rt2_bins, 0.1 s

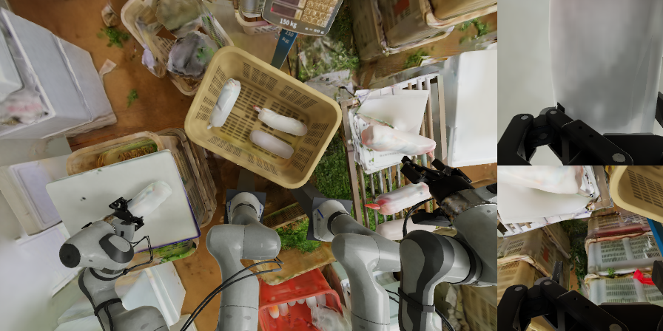R 344 -276 445, 46 -2 -89, 1 100 -2, 87. L 1 690 204, 0 -1 -100, 77 63 -1, 82. Camera 391 242 1051, -18 -2 -98, 9 -100 0

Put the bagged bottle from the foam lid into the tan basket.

0 128 128 128 128 128 128 1 129 127 144 128 128 128 131
